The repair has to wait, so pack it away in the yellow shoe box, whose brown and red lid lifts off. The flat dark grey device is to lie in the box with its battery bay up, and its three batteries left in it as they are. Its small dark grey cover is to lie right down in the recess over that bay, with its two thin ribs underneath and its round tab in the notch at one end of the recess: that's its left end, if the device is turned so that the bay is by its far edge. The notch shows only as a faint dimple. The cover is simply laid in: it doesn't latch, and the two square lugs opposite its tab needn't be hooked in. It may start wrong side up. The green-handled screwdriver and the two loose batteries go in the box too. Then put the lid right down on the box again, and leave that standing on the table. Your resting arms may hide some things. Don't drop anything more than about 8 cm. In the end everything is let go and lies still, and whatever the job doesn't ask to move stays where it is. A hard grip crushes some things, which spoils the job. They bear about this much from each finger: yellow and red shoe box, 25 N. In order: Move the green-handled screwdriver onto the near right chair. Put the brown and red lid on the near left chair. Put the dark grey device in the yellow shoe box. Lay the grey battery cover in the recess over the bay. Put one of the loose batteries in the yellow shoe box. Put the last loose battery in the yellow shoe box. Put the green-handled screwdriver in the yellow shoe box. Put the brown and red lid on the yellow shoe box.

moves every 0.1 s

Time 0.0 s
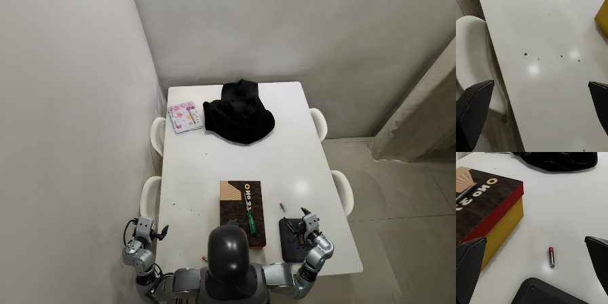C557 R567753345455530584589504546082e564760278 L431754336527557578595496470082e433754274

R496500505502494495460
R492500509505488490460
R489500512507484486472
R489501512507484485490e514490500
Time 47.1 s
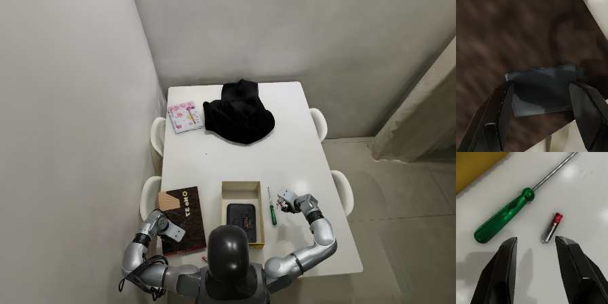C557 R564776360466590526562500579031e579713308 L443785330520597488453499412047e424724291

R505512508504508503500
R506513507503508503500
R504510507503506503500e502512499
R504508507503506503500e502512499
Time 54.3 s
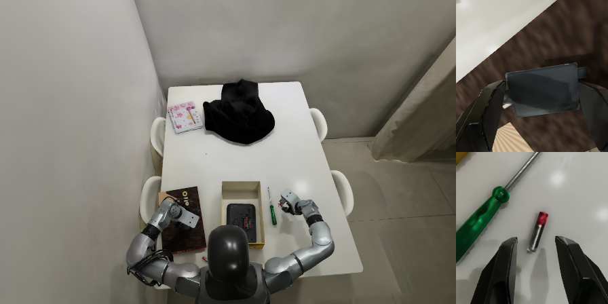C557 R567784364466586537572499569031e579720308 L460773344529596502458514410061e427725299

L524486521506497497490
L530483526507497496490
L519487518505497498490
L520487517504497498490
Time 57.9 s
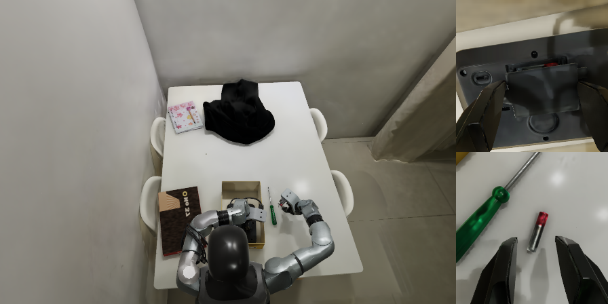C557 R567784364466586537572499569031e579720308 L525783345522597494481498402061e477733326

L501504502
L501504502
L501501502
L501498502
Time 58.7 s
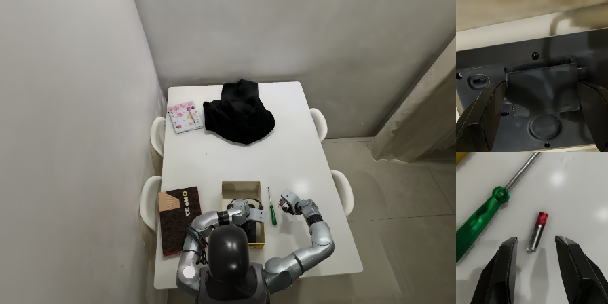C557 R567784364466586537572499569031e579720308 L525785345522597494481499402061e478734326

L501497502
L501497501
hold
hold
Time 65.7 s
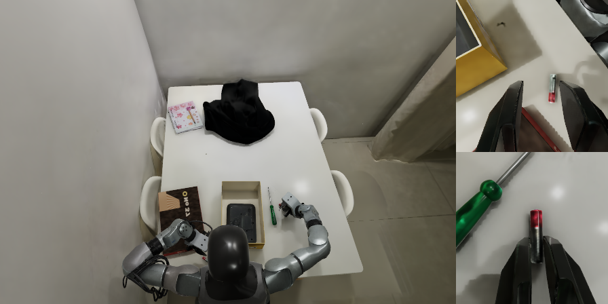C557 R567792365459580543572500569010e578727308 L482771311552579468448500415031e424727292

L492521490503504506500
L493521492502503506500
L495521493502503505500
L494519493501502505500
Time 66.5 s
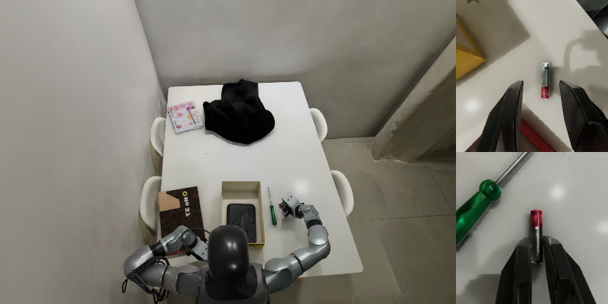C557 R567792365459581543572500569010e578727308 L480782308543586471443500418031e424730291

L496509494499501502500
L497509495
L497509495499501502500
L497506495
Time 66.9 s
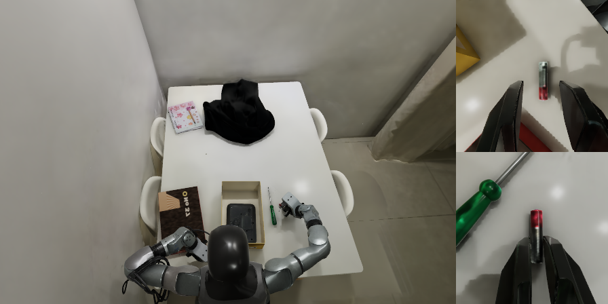C557 R567792365459581543572500569010e578727308 L479784307541586471441501419031e424730291

L497504496
L497503496
L497503496
L497503496
L497502496
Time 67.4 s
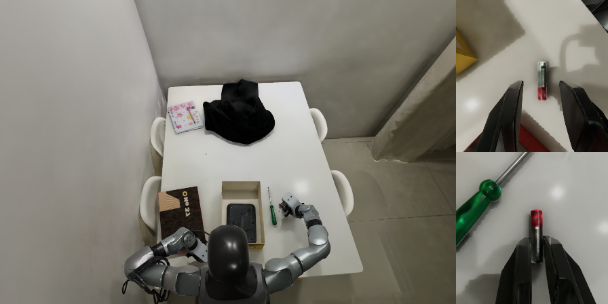C557 R567792365459581543572500569009e578727308 L479784307541586470441500419031e424731291

L498502497
L498501498
hold
hold
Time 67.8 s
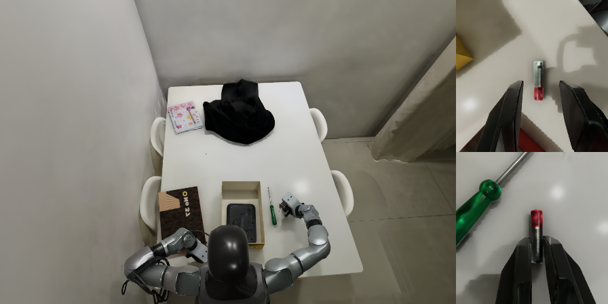C557 R567792365459581543572500569009e578727308 L479785306540586470442499419031e424731291

hold
hold
R498488501 L500507500
R496476502500499501491 L500514500500501501500
R487469506502495503491 L501515501
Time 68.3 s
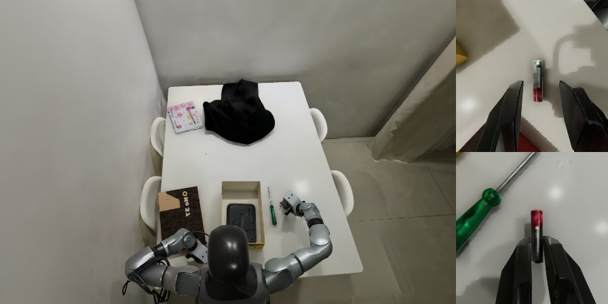C557 R567787366459580543572499570009e579724308 L479787306540586469441498419031e425732291

R479468510503493506491 L501512501
R476466513504492507491 L500510500
R484476509503494505491 L501507500
R484476510504494505491 L501505500
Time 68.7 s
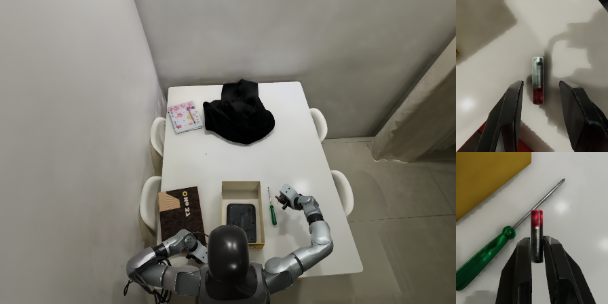C557 R560777370451576542565501576009e578720309 L478791306539587469441498419031e425734291

R481472512505493505491 L502505500
R477466516506491506491 L502506500
R482476511504493504491 L502504500
R478481512504493503491 L502502500
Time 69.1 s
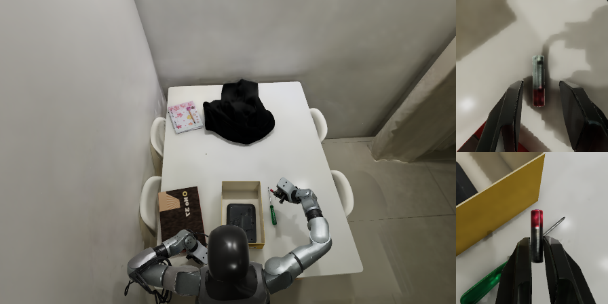C557 R553768374442570542559500581009e577719311 L478792306539587469441498419031e425735292

R472482513504492502491 L502500500
R466479516505490502491 L502500500
R478485511504494501491 L502500500
R475492509504494498491 L502500500
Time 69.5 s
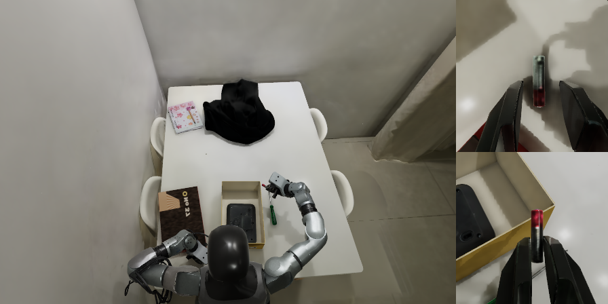C557 R544763378438568539551498586009e574719315 L478792306539587469441498419031e425735292

R468496509505493496491
R459497510506491494491e486506515
R470499507504494495491e490506511
R470497504504494494491
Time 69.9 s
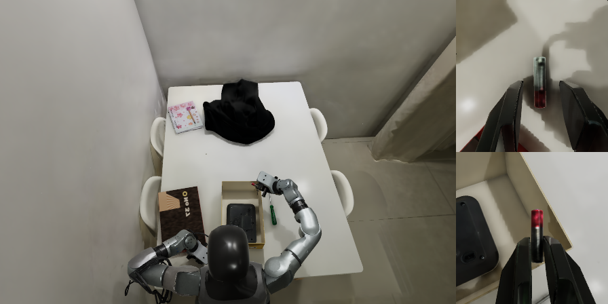C557 R532763380439570536543491590009e570720319 L479792306539587469441498419031e425735292

R466495502505494492491
R457496499506492490491
R469499498504494492491
R470502495504494492491 L500500500500500500469
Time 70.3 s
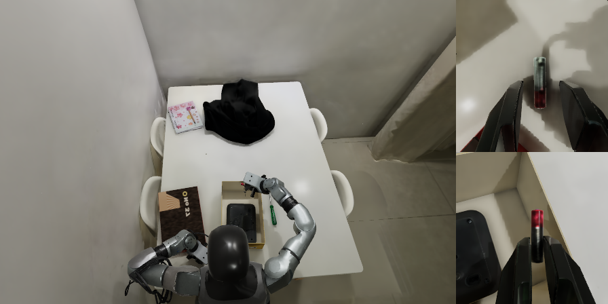C557 R521762380443574536536483592009e565719323 L479792306539587469441498419024e425735292

R467503493505493491491 L500500500500500500469
R459503489506491490491 L501500500500500500483
R471502492505494492491 L500500500500500500491
R485515496503497496491 L500500500500500500491
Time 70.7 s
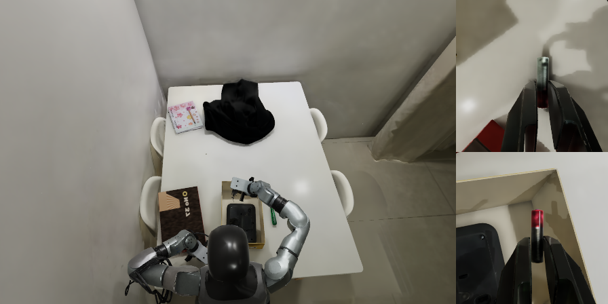C557 R510765376448578535527476593009e561719326 L479792306540587469441499419009e426736292

R493527500502498498491 L500500500500500500491
R493536501502498499491
R495524503503498499491e495521500
R496521503503499500491e496520499
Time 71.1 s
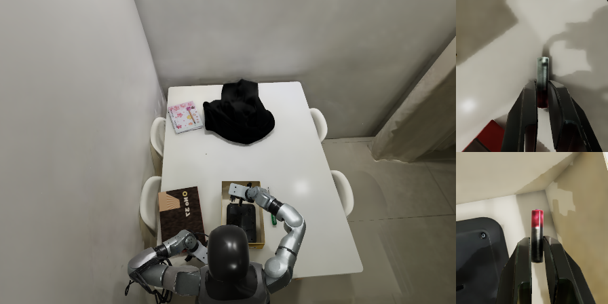C557 R509777375449579533525477594009e559726326 L479792306540587469441499419009e426736292

R497518504503499501491
R495517504503499501491
R495514504503499501491
R496513502503499501491
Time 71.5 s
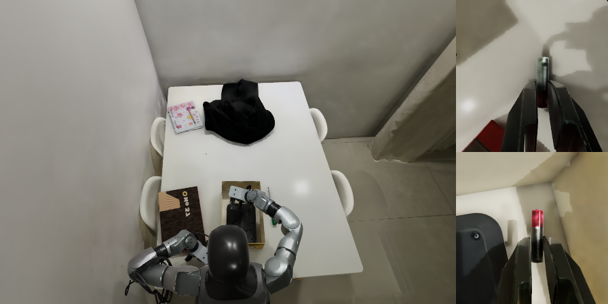C557 R509785376449579535526476593009e557731326 L479792306540587469441499419009e426736292

R497511501
R496508501
R495504501
R495503501
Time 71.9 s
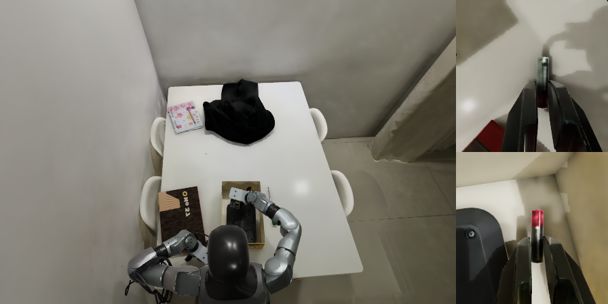C557 R509788376449578536526475593009e557733325 L479792306540587469441499419009e426736292

R495503500
R495504500
R495505500
R495505500
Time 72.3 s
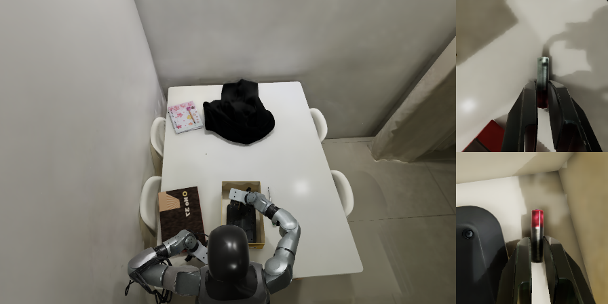C557 R509790376449578536526475593009e556734325 L479792306540587469441499419009e426736292

R496502500
R496500500
R495499500
R496499500
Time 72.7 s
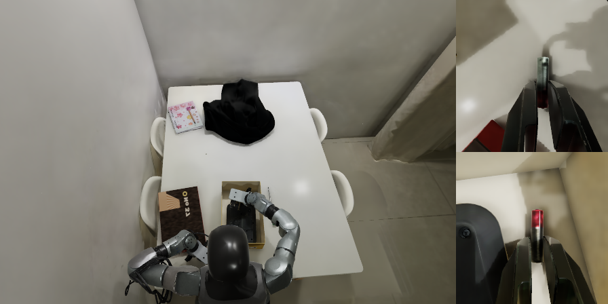C557 R510791376449578536526475593009e556735325 L479792306540587469441499419009e426736292

R495498499
R495498499
R495499499
R498499500
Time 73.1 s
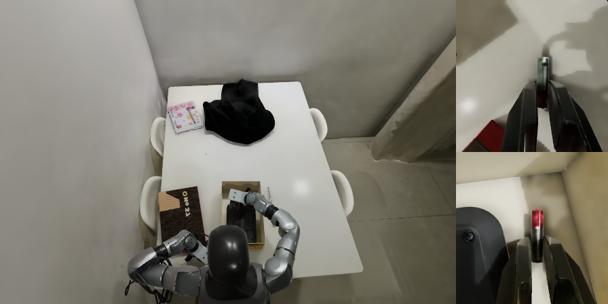C557 R509791376448578536525474593009e556735325 L479792306540587469441499419009e426736292

R498499500
hold
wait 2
R500499501500500500514
R500499501500500500508
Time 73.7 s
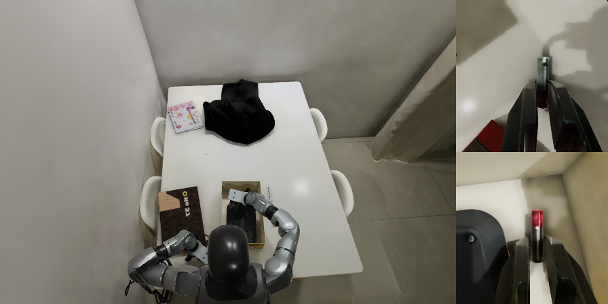C557 R508791376448578536525474593015e556735325 L479792306540587469441499419009e425736292

R500500500500500500505
hold
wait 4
R500482500 L500489500
R500464500 L500477500500499499491
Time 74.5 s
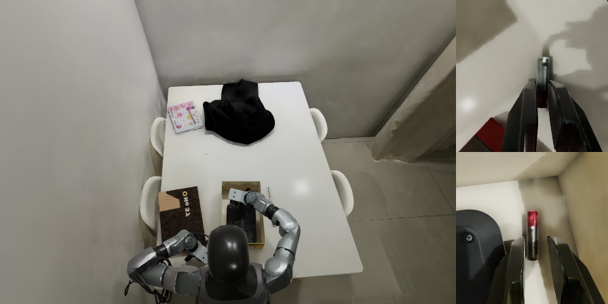C557 R509787377449578537525472593017e556733325 L478791306539587470441498419009e425734291

R499445498 L504458506498494494491
R497439496 L509446511496490490491
R503444493499495499523 L516442522495487487491
R509452490499491497523 L520443530494486486491
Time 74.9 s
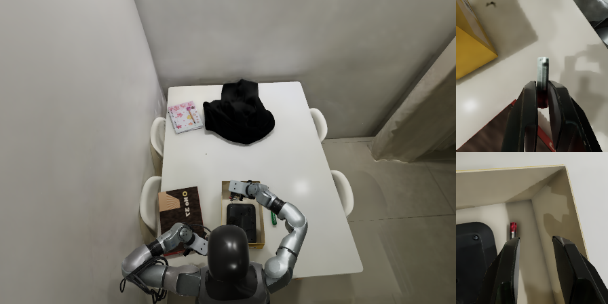C557 R510766377448578536521471593032e561721326 L480774312550582472451501413009e424726291

R514471490501488495513 L520456534494486487491
R516487490502487494500 L518468534494487489491
R518497491503486493500e513499491 L517476534495488491491
R518497492504485493500e512501491 L517484537496488493491
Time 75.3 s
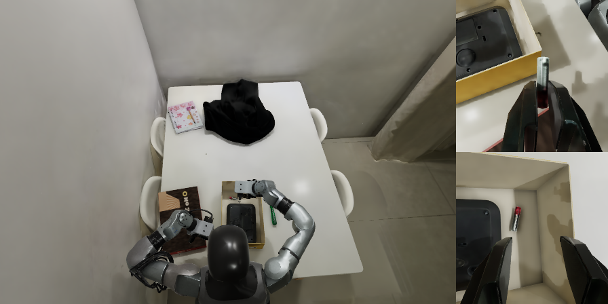C557 R515761373449581529504469595039e565717323 L487763324564573476464501407009e427729298

R518497493504485494500 L517491539498488494491
R517495494505486494500 L518496540499488496491
R512497496503491496500 L510498528500491498491
R513500495503491496500 L511498529502491501491
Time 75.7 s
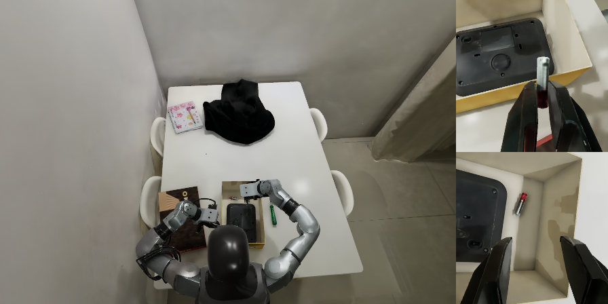C557 R520759371449582525488464593039e569716320 L493762334570569481474500403009e431733306

R516502494502489495500 L514498533504491502491
R520502493503487494500 L520497540506489502491
R514501496503492495500 L512499529504491502491
R515502495503492495500 L512499529505491503491
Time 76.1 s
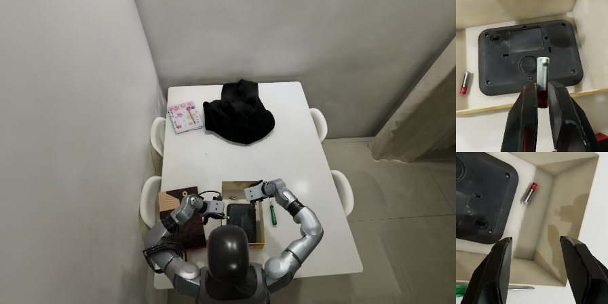C557 R525759369451585522474462589039e571716318 L498762345569572491484503401009e437734313

R517503494502490495500 L516498533507490504491
R520503492503487494500 L522496539509489505491
R515502495502492496500 L513497528507492504491
R516502494502491495500 L513497528507491505491
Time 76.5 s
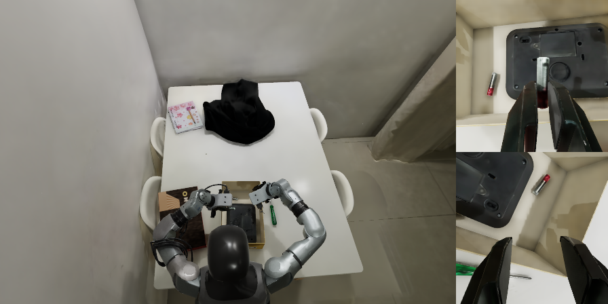C557 R530760367453587518460461583039e573715316 L504763355565576503493509401009e445733319

R518503493502489495500 L518496532508490506491
R522503493503488494500 L524495535510490507491e534497518
R522503493503487494500 L522497536510488508491e536497515
R523503492504486493500 L523496536511487508491
